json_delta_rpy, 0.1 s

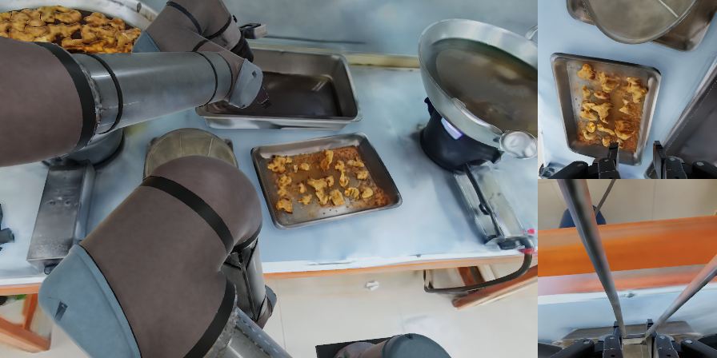R 313 34 36, 83 -3 -56, 8 100 6, 26. L 606 -151 261, -2 -56 -83, 95 24 -19, 38. Camera -9 6 829, 55 -21 -81, -12 -98 17

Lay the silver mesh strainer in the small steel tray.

{"right": {"position": {"x": 0.1, "y": 0.1, "z": -0.9}, "grip": 0.00}, "left": {"grip": 0.44}}
